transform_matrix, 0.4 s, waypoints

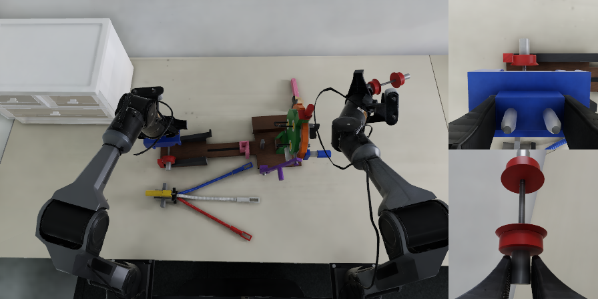R 464 -323 216, 77 -45 -45, -58 -20 -79, 15. L 367 219 171, 24 2 -97, 7 -100 0, 48. Camera -11 4 989, 37 5 -93, 2 -100 -4
right matrix: -0.265 -0.582 0.769 0.464 -0.869 -0.201 -0.452 -0.323 0.417 -0.788 -0.453 0.216; gripper: 0.015
left matrix: 0.969 0.065 0.237 0.367 0.063 -0.998 0.017 0.219 0.238 -0.002 -0.971 0.171; gripper: 0.048

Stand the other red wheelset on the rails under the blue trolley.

right matrix: -0.043 -0.289 0.957 0.456 -0.958 -0.258 -0.121 -0.184 0.282 -0.922 -0.265 0.341; gripper: 0.000
left matrix: 0.969 0.064 0.238 0.368 0.062 -0.998 0.017 0.219 0.239 -0.002 -0.971 0.172; gripper: 0.004
